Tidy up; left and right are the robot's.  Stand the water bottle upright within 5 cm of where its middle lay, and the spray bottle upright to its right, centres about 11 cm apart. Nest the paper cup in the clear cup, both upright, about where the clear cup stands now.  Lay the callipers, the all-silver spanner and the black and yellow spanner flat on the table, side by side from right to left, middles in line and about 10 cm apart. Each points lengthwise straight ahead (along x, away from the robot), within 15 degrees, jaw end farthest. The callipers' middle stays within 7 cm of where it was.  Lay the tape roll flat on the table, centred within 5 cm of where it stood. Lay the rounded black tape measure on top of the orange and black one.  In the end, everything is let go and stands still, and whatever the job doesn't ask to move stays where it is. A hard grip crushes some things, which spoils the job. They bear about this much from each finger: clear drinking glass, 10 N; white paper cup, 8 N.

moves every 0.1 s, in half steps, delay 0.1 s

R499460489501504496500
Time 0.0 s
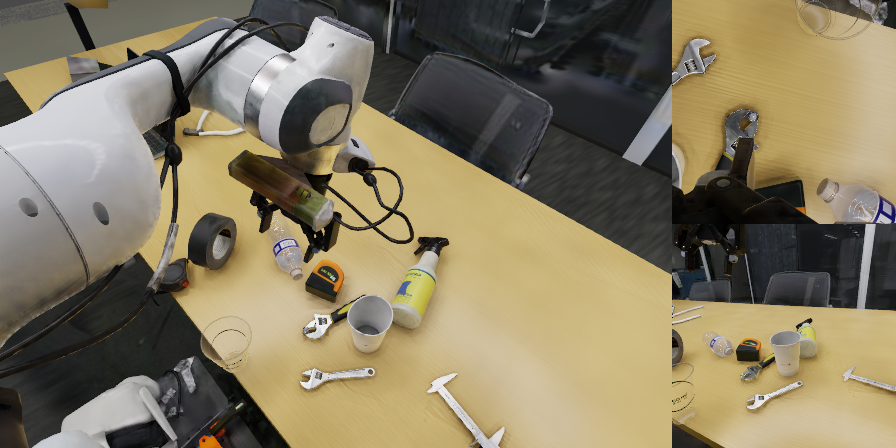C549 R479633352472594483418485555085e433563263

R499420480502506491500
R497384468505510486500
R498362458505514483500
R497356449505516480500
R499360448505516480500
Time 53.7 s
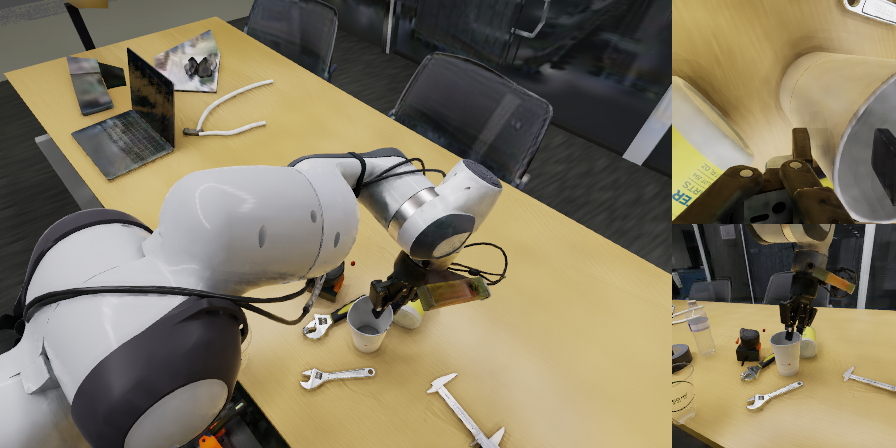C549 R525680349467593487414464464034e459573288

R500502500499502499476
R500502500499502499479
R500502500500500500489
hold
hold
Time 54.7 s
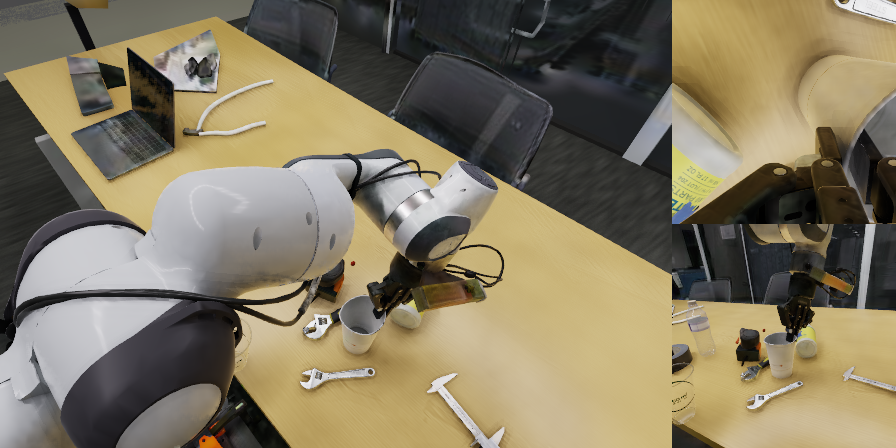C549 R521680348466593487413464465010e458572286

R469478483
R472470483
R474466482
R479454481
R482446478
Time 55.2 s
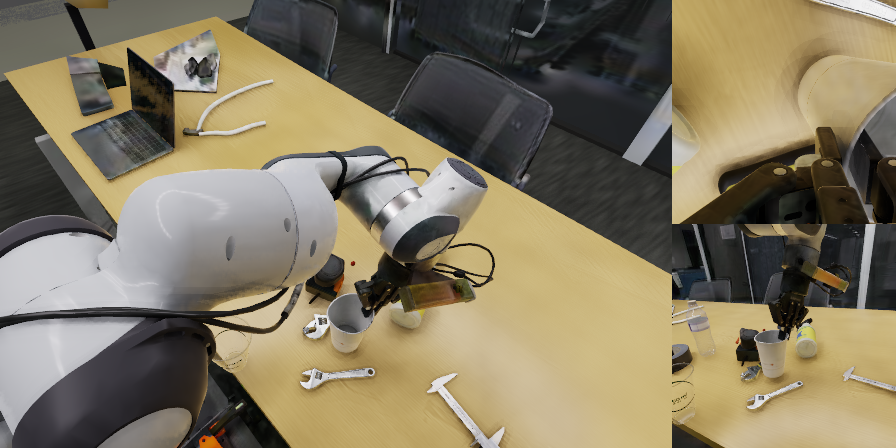C549 R516676347466593489413464466010e454569282

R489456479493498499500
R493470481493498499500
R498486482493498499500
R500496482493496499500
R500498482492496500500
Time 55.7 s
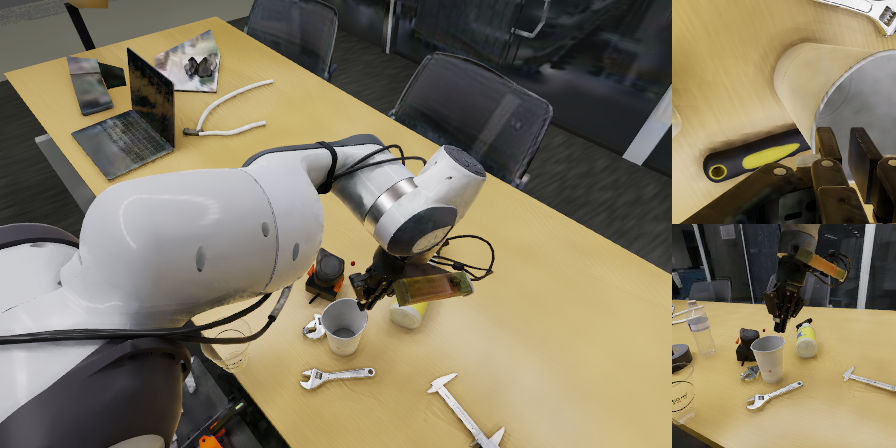C549 R514671347466594491413465466010e452567278

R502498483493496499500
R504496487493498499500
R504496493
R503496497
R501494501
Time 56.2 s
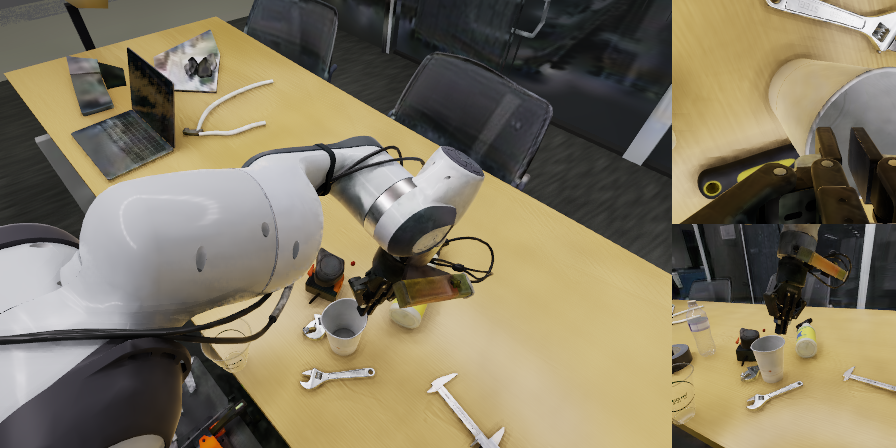C549 R514671344467593487413464466010e452567278

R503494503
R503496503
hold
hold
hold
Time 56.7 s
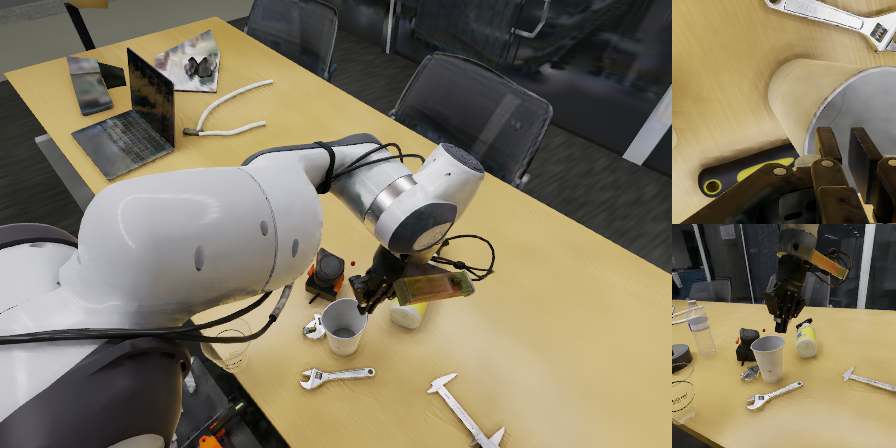C549 R514670344467593487413464466010e452567278

hold
R499502510500484500524
R498504520500468500524
R496504529501454501521
R498508536501448501512
R502510537500444503500
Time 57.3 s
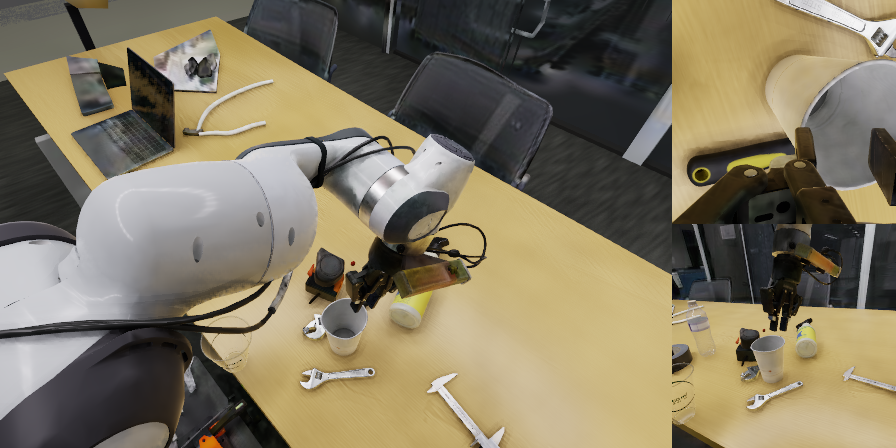C549 R513669347470594481419465453034e452568280

R503512535500444503500
R503526521500458503500
R500538508500474503500
R500542497502484504500
R504536496503490503500
